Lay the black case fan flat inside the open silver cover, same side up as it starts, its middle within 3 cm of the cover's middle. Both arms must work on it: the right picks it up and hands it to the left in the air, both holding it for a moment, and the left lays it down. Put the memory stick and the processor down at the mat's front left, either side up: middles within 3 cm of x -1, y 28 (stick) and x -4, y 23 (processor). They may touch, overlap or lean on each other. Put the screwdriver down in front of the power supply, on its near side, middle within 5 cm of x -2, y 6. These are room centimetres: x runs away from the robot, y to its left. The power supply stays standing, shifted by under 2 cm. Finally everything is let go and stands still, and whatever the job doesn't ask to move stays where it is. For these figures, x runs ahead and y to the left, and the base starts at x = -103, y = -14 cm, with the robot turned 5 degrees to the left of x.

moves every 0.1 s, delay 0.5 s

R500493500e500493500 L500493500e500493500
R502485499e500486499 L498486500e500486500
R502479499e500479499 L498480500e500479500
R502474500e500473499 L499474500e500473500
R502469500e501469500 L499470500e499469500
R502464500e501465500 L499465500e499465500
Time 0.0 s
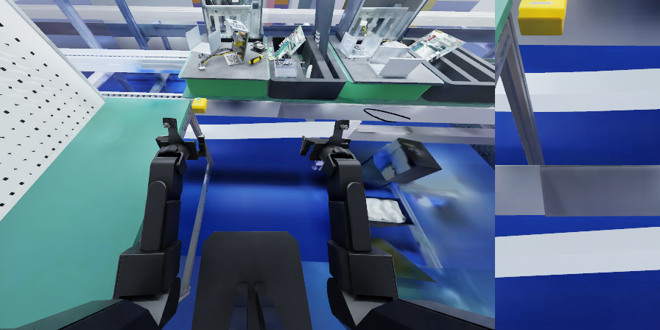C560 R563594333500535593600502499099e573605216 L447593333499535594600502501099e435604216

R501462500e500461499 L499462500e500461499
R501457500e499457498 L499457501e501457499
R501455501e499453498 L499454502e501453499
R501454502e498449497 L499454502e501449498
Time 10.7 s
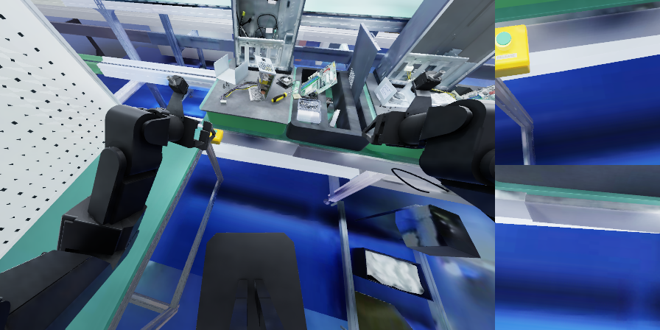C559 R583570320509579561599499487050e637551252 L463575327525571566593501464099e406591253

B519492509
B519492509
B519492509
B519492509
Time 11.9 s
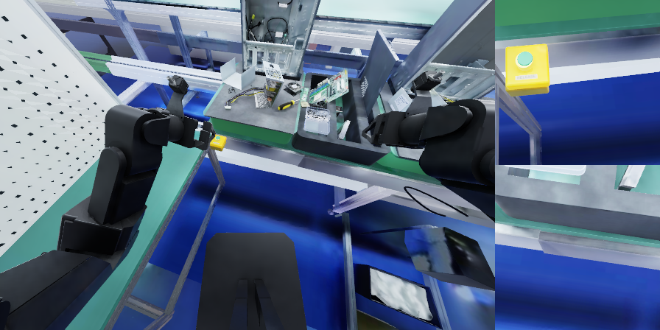C560 R585571316510579561599499485050e637551247 L464575325526571566593501463099e406591253

B519492510
B519492509
B519493509
B519493509
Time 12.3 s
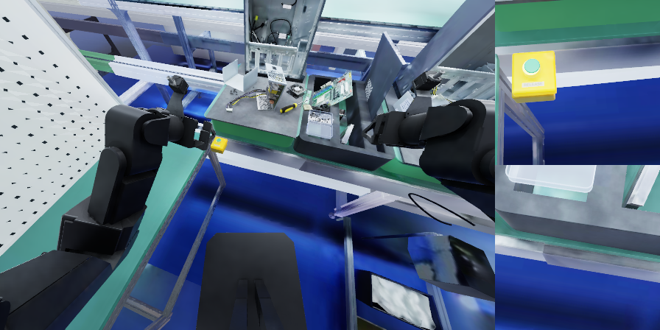C560 R585570320508579561599499487050e639551252 L465575327525571566593501464099e408591253

B519493509
B519492509
B519492509
B519492509
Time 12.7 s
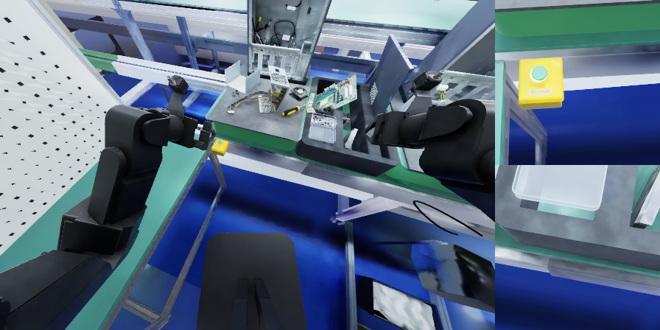C560 R586568315509579561599499487050e639549247 L466573322525571566593501464099e409589249

B519492509
B519492509
B519492509
B519492509
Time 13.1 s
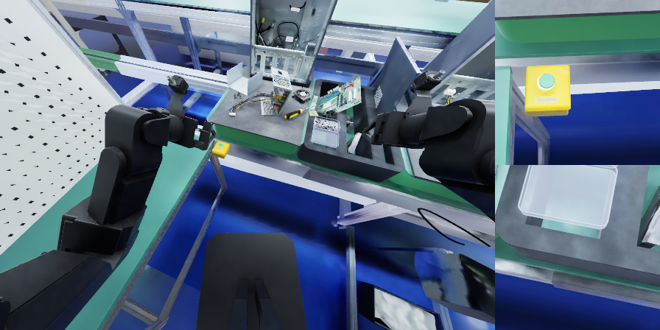C560 R584571313509579561599499486050e636552244 L463576321525571566593501464099e406592248

B519492510
B518493509
B518493509
B518493509
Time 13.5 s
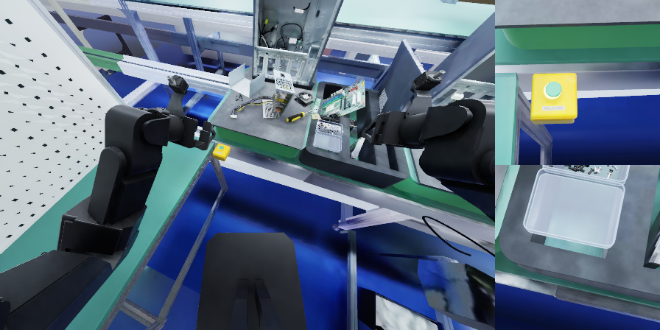C560 R579571317509579561599499486050e632552248 L459576325525571566593501464099e402592252

B519493509
B519492509
B519492509
B519492509
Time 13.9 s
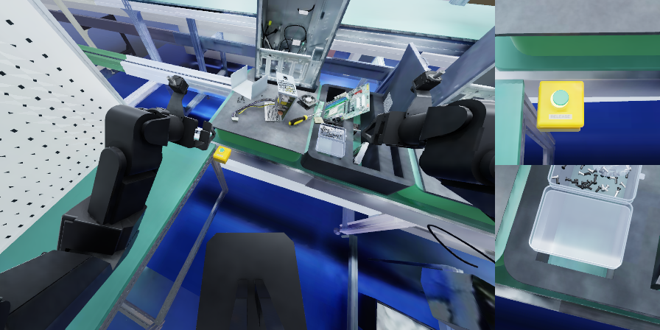C560 R584568318509579561599499487050e637549250 L463573325525571566593501464099e406589252

B519493509
B519493510
B519493510
B519493510
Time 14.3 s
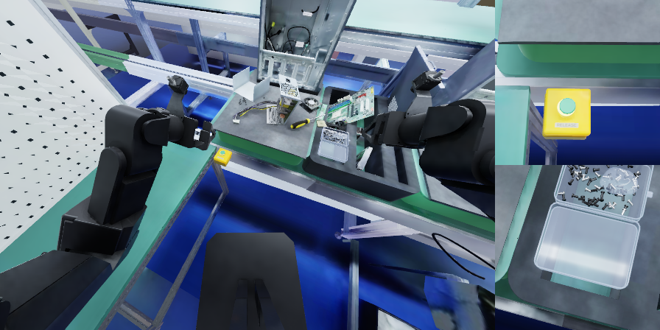C559 R583568319508579561599499487050e637549251 L463573325525571566593501464099e406589252

B519493509
B519493509
B519493509
B519494509
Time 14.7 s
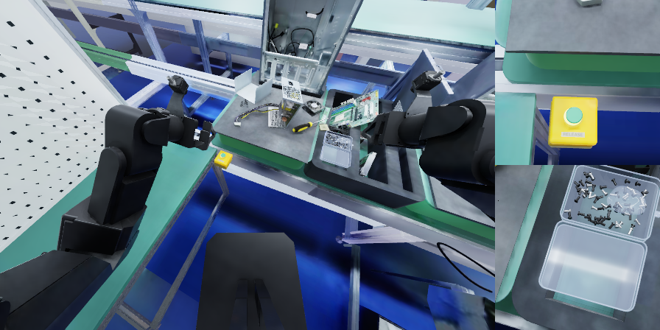C559 R585568318509579561599499486050e637549250 L464573326525571566593501464099e407589253

B520494509
B520494509
B520494509
B520494509
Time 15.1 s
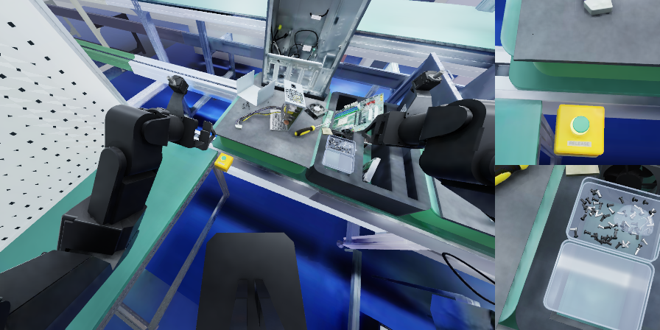C560 R586570316509579561599499486050e639551248 L466575324526571566593501463099e408591251

B519494509
B519494509
B519494509
B520494509
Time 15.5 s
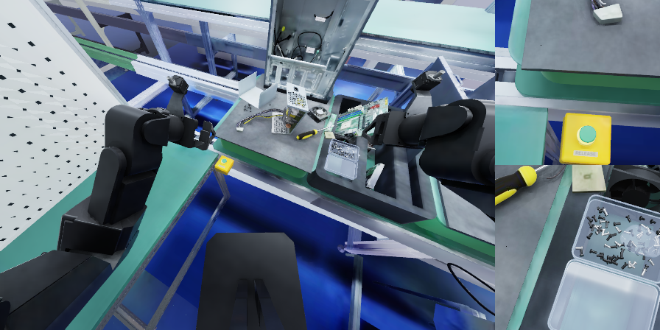C560 R583570317509579561599499486050e636551249 L463575325525571566593501464099e406591251

B520494509
B520494510
B520494509
B520494509
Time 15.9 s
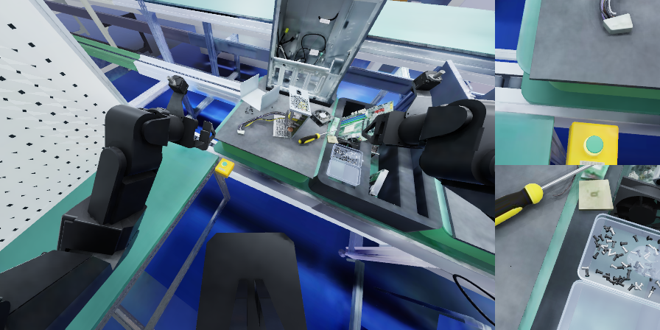C560 R582571319508579561599499488050e635551251 L461575325524571567594501465099e405591251

B519494509
B519494509
B519494510
B519494509
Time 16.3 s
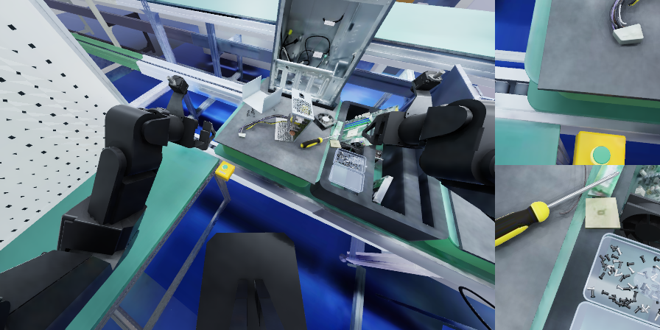C560 R586570318509579561599499486050e639551249 L466575326525571566593501464099e409591253

B520494509
B520494509
B520494509
B520494510
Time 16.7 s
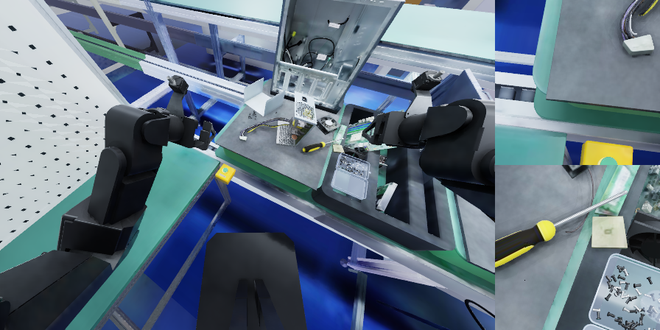C559 R585568322509579561599499486050e638549254 L465573330525571566593501464099e408589257

B520494510
B520494509
B519494509
B519494509
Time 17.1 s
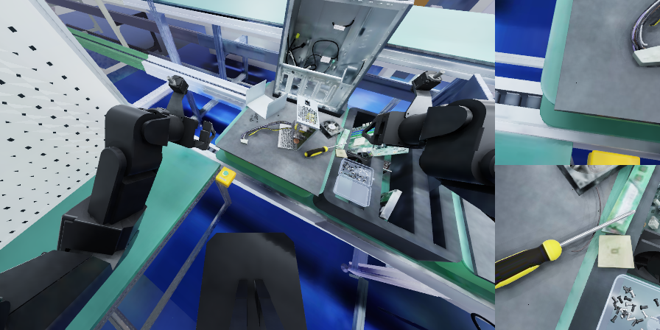C560 R587570317509579561599499486050e640551248 L467575325526571566593501463099e409591252

B519494509
B520494509
B515496507
B511498504
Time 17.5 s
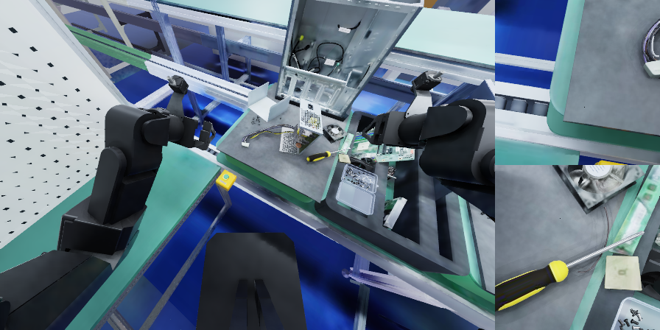C560 R587569316509579561599499486050e639550248 L466574324525571566593501464099e409589251

B506499502
hold
hold
hold
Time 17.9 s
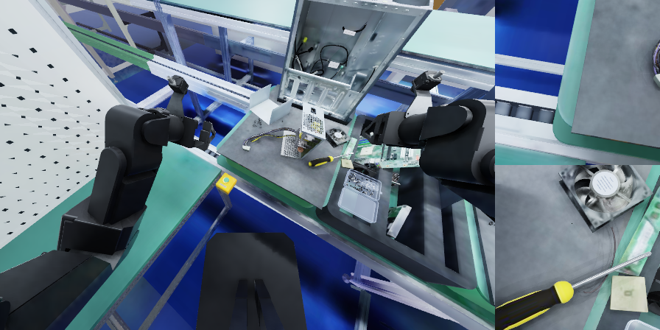C560 R588569313509579561599499486050e641550244 L467574320525571566593501464099e410590247

R506512502501500507500
R512524504502500513500
R516532497501513513500
R512532497501523514500e486533487
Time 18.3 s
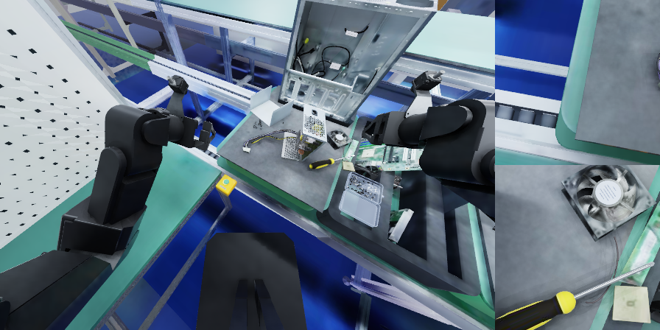C560 R586568315509579561599499486050e639550244 L466573323526571566593501463099e408589250

R494532496502524515500
R490537489500525514500
R484538488500525513500
R482539487500525513500e450561498
R481535489499524513500e428576485
